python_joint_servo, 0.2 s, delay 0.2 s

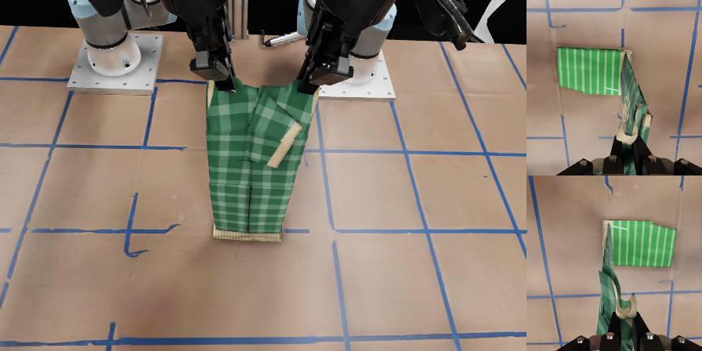R joints 108 -72 49 -72 -79 111, 529 -11 482, 0 21 -98, -100 4 1, 12. L joints -100 -103 -55 -110 78 -99, 532 94 482, 0 -21 -98, 100 -1 0, 12. Camera 860 6 810, -50 7 -86, 3 100 7
right.servo_j([1.888, -1.256, 0.855, -1.250, -1.384, 1.936])
right.gripper.move(0.012)
left.servo_j([-1.739, -1.796, -0.963, -1.912, 1.363, -1.730])
left.gripper.move(0.012)

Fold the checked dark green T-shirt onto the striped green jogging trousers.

right.servo_j([1.905, -1.348, 1.044, -1.354, -1.386, 1.966])
right.gripper.move(0.000)
left.servo_j([-1.752, -1.707, -1.143, -1.817, 1.371, -1.753])
left.gripper.move(0.000)
